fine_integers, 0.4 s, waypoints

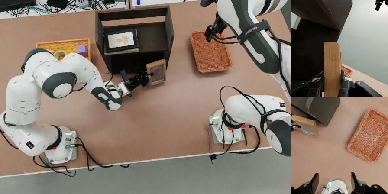R 307 -358 474, 0 0 -100, 51 -86 0, 66. L 325 -84 129, 36 -92 17, -88 -27 39, 29. Camera -145 -13 1113, 30 -2 -95, -11 -99 -1
30725,-35773,47437,30301,8219,5,6601,32467,-8399,12936,14070,-5827,12590,2930

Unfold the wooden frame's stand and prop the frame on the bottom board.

30732,-35772,47439,30301,8219,9,6536,32833,-8071,13147,14135,-5702,12673,13
